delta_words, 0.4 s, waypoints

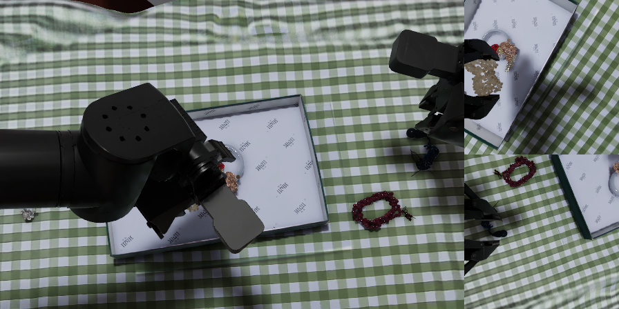R 299 803 313, -18 98 5, 24 0 97, 28. L -55 805 191, 3 100 -5, -79 0 -62, 50. Camera 904, 0 95 30, 100 0 0

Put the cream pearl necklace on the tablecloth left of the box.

R right 0 tipaway 0 open 1 L left 26 down 1 near 11 tipaway 0 close 42
